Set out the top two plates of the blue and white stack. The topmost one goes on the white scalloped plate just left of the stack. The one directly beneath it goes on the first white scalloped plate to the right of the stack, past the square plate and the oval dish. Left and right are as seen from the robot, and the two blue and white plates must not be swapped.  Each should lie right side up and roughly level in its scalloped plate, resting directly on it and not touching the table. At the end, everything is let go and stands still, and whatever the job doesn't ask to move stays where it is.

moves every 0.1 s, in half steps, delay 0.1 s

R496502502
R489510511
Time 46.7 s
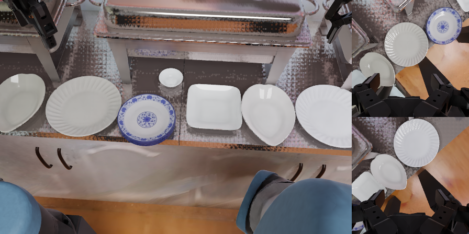C556 R586605355501600499570498429085 L436605367499600501572502430085

R473520523502504500500
R456536538502506498500
R432554550504510498500
R407570559504512498500
R381586564504514500500
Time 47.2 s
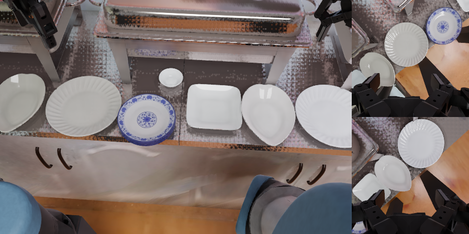C556 R581608360502600500568499427085 L436605367499600501572502430085

R355600562506514500500
R329612555506516502500
R306622542506518502500
R287630523506518504500
R272634502506520504500
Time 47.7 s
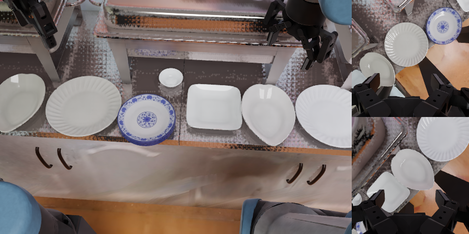C556 R559622369502600504562502422085 L436605367499600501572502430085

R321606491504514504500
R318608471504516504500
R315610451504516506500
R304616432504516506500
R301620410504516508500
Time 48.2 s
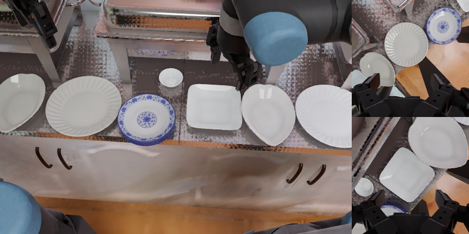C556 R530638369500600507555506417085 L436605367499600501572502430085

R308618396504516508500
R326612385502516508500
R350600384502514508500
R376586390500512506500
R403572405500510506500
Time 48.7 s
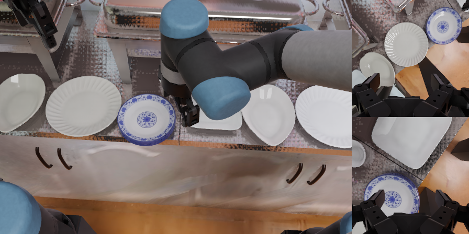C556 R502654355497599510548510413085 L436605367499600501572502430085

R434554425500506504500
R459536450
R478524469
R491516480
R497510488
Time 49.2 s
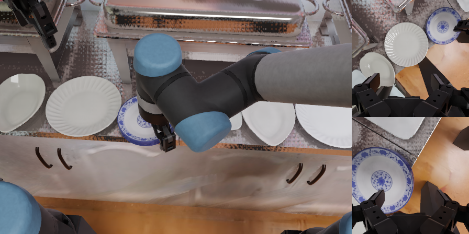C556 R491661345494599511545512411085 L436605367499600501572502430085

R502508492
R504508494
R504506494
R502506496
R502504498
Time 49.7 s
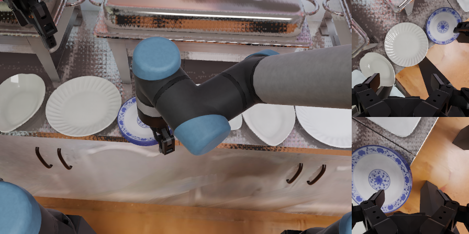C556 R491662344495599511544512411085 L436605367499600501572502430085

hold
hold
hold
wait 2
R498502508500500500460
R499508512500500500460
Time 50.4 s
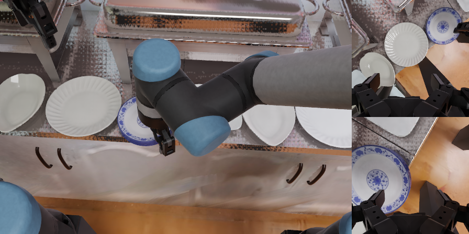C556 R491662344495599510545511411085 L436605367499600501572502430085

R499510518500500500460
R497512520
R497514520500500500474
R497514518500500500489
R497514516
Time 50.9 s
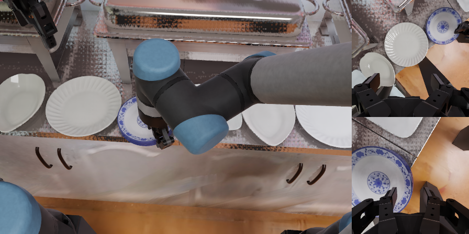C556 R491664345495599510545511411045 L436605367499600501572502430085

R497512514
R497512514
R497510512
R497506510
R498506508
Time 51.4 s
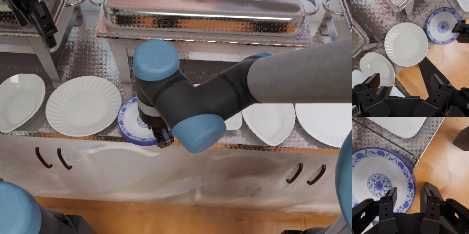C556 R491667347495599510545511411044 L436605367499600501572502430085

R498506506
R498506506
R498508504
R498508504
R498508504
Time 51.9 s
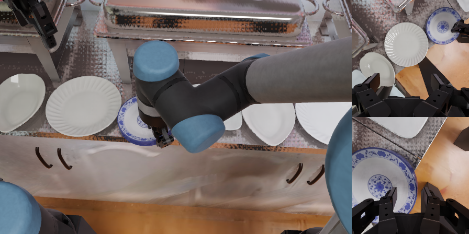C556 R491668348495599510545511411044 L436605367499600501572502430085

R500508502
R500508502
R500508502
R500508502
R500508500
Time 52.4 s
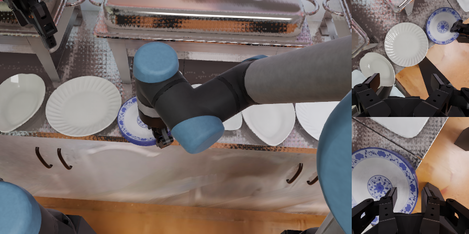C556 R491669348495599510545511411044 L436605367499600501572502430085

R500510500
R500508500
R500506500
R500504500
hold
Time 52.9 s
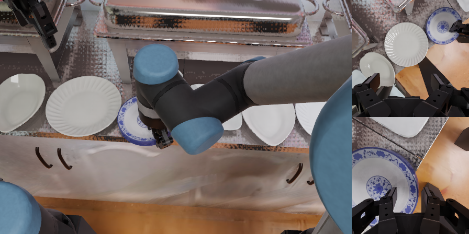C556 R491670348495599510545511411044 L436605367499600501572502430085

hold
R500502500500500500460
R500502500500500500460
R500500500500500500460
hold
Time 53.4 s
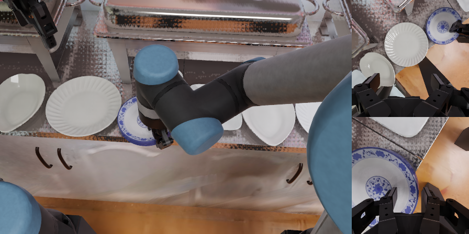C556 R491670348495599510545511411037 L436605367499600501572502430085

R500500500500500500470
R502498500500500500473
R502498500500500500473
R504486496500500500473
R504474492
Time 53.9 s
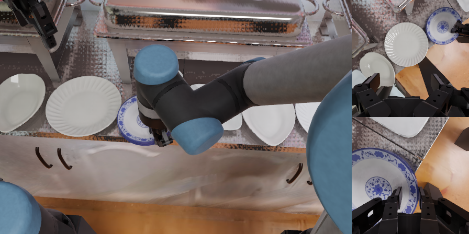C556 R491670348495599510545511411027 L436605367499600501572502430085

R504466492
R504462494500500500475
R502458494514500507476
R502458496529500515478
R500456496543500522479
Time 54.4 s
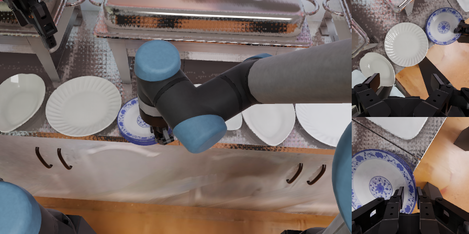C556 R491666348494599512544513411020 L436605367499600501572502430085

R500456498551500527481
R500456498558500529483
R500454500560500531485
R500450500562500531487
R498446500564500531489
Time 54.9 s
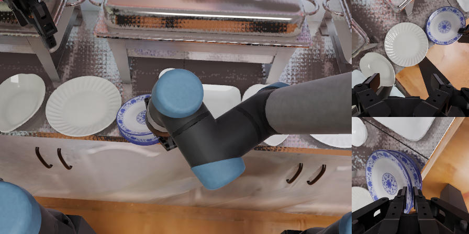C556 R491661348482591536541541418010 L436605367499600501572502430085

R500432498564502531491
R500422498564502531493
R502434496547502524494
R502452496533500516500
R502470496519500511500
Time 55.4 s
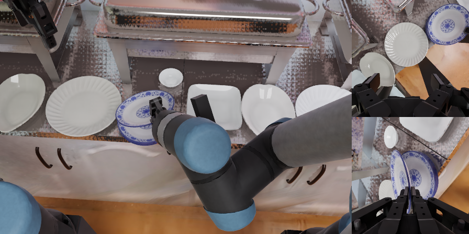C556 R491651348469572562532570436004 L436605367499600501572502430085

R500484498508500506500
R500492498
R500496500
hold
hold
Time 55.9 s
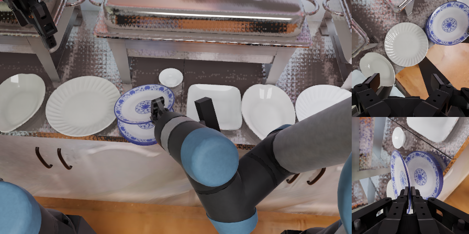C556 R491649347467567566530574440004 L436605367499600501572502430085

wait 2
R481500511
R434508535
R367520563
R300540580502500500496
R252560581
R295554561
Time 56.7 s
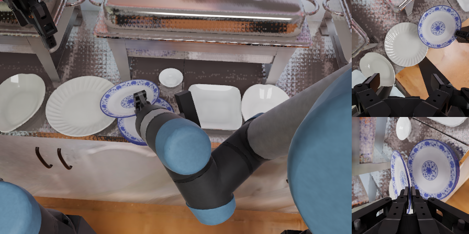C556 R478650354467567567530574440004 L436605367499600501572502430085

R300562542502500502496
R341556526
R387542516
R426530508
R460518504
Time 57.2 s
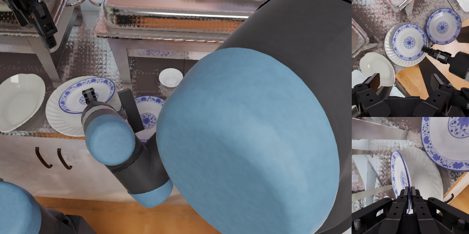C556 R451658360466566567529575441004 L436605367499600501572502430085

R480510501
R490508501
R494506500
R498504502
hold
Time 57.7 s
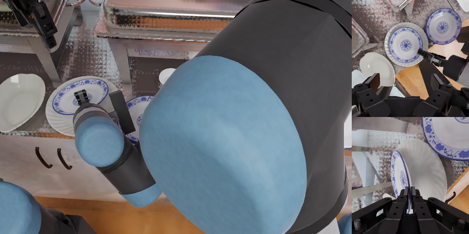C556 R447660361466566567529575441004 L436605367499600501572502430085

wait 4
R500506498
R498512496502500500496
R498518496
R498522494
R498518496
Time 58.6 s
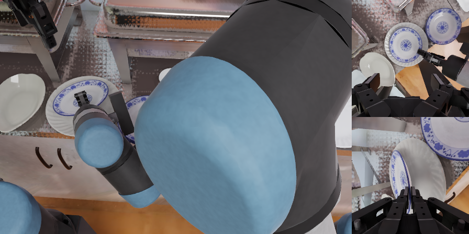C556 R447661361467566567529575441004 L436605367499600501572502430085

R498516496
R498516496
R498516496500500500496
R500516496498500500496
R500516496
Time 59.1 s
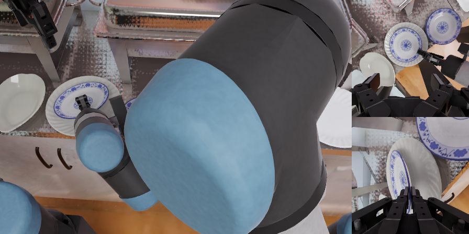C556 R447664360467566568529575441004 L436605367499600501572502430085

R500514496496500498496
R500514496
R500514496
R500514496496500498496
R502514496494500496496
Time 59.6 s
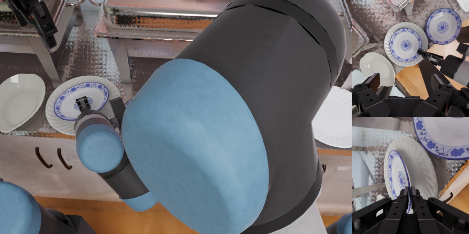C556 R447665360467566567529575440004 L436605367499600501572502430085

R502514494494500496496
R502514494494500496496
R502510496494500498495
R500508496494500498495
R500508496
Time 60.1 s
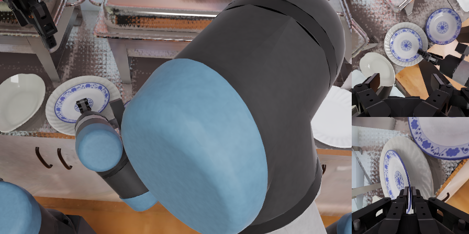C556 R447667359468569565531573438005 L436605367499600501572502430085

R500506498494500498494
R500506498
R500506498494500498494
R502506498
R502504498
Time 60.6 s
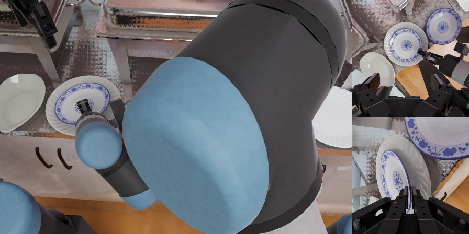C556 R447669359469571563531571436006 L436605367499600501572502430085

hold
hold
hold
hold
R500500498498500498514
R500500498498500498510
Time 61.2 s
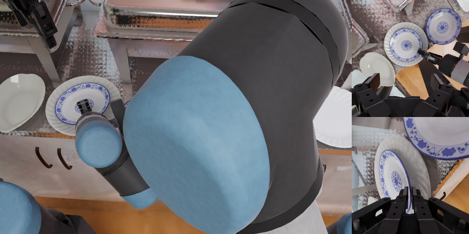C556 R447669359469572563532570436006 L436605367499600501572502430085

R500500498498500498510
R500498498500500500510
hold
R500496498
hold
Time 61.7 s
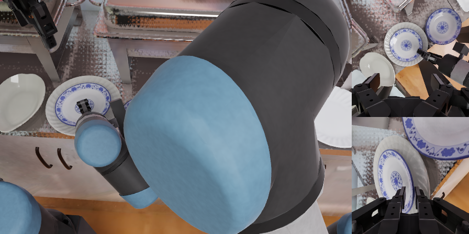C556 R447669359469572562532569435016 L436605367499600501572502430085

hold
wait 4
R505492490
R509484482
R513468475
R513454473
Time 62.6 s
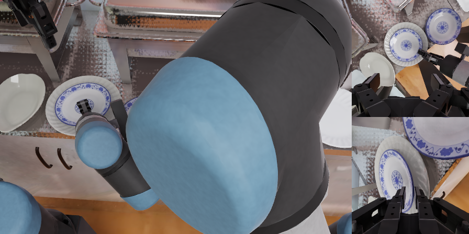C556 R448668358469572563532570436016 L436605367499600501572502430085

R513452477498500498528
R511452479498500498528
R507466486498500498528
R505478490500500498528
R504490494500500498513
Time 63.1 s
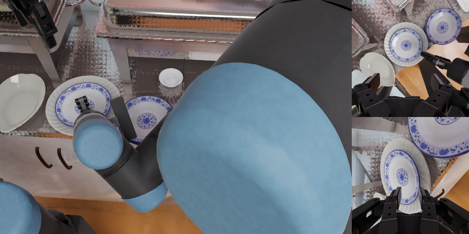C556 R449661355469572562532570436037 L436605367499600501572502430085

R502496498
hold
hold
hold
hold
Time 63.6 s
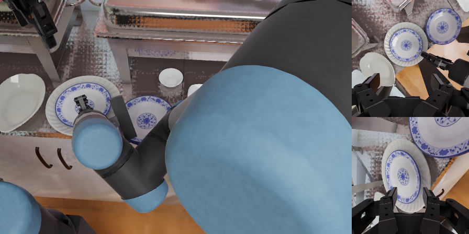C556 R450660354469572562532569436044 L436605367499600501572502430085

hold
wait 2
R504500502498500500500
R514504505492502496500
R535510510482506493500
R557516511471510487500
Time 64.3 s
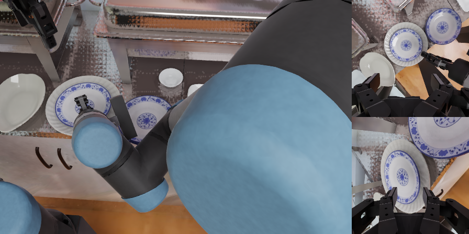C556 R450660354470573561533568435044 L436605367499600501572502430085

R583520510459514482500
R606522505451518479500
R626522494443522477500
R637520479437526477500
R642514465435528479500
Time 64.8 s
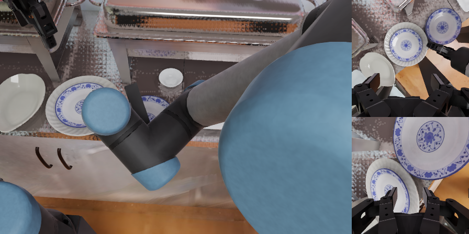C556 R462663356481587547533550420044 L436605367499600501572502430085

R640508453437530481500
R629502445441528483500
R609498446451526486500
R582498456463520490500
R554498467476514495500
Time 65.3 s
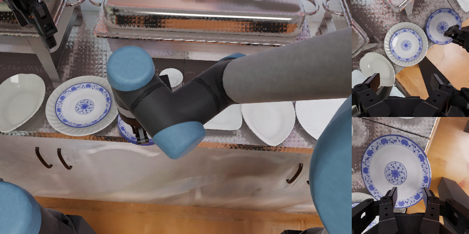C556 R482664350495598519524520405044 L436605367499600501572502430085

R531500480486508497500
R517502489492504498500
R510502493
R506502496
R504502498
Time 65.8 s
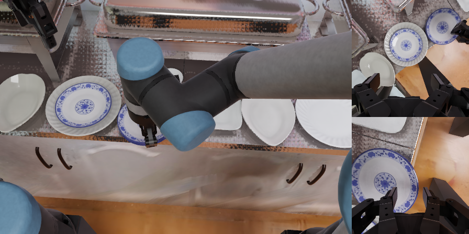C556 R487664347498599512520512403044 L436605367499600501572502430085

hold
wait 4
R498506500
R498510500
R498516502
R498518502
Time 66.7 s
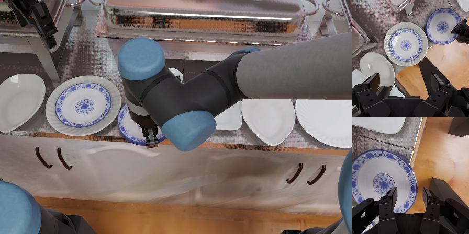C556 R487664346498599511520511403044 L436605367499600501572502430085

R498520502
R498520500
R498518500
R500518500
R500516500
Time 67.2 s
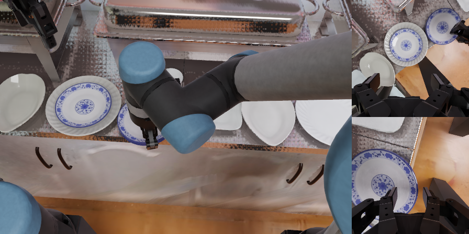C556 R487666347498599511520511403044 L436605367499600501572502430085

R500516500
R498514500
R498512502
R498512502
R498512500
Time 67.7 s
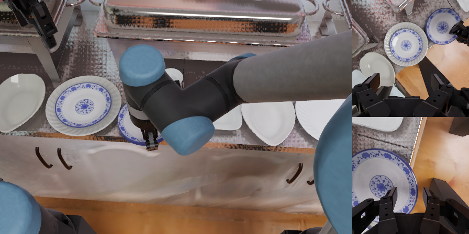C556 R487668347498599511520511403044 L436605367499600501572502430085

R500512500
R500512500
R500512500
R500512500
R498512502
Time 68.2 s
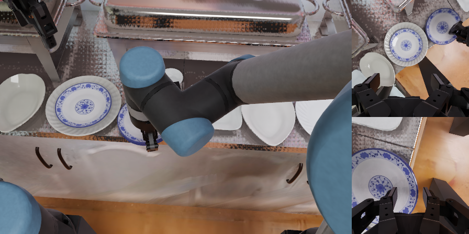C556 R487669347498599511520511403044 L436605367499600501572502430085

R498512502
R498512502
R500510500
R500508500
R500506500
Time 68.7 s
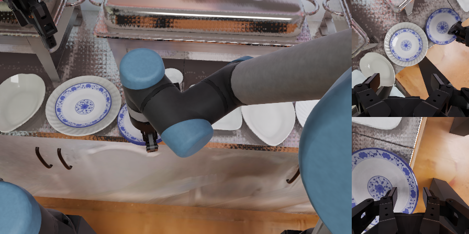C556 R487670347498599511520511403044 L436605367499600501572502430085

R500506500
R500506500500500500460
R500506500500500500460
R500504500500500500460
hold
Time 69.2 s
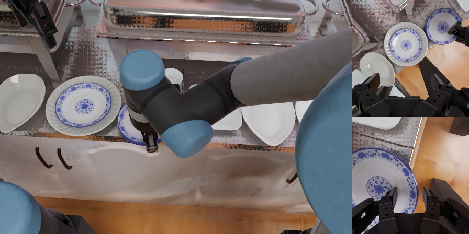C556 R487671347498599511520511403036 L436605367499600501572502430085

R500500500500500500471
R500500500500500500473
R500500500500500500473
R502488496500500500473
R502478492
R504468492
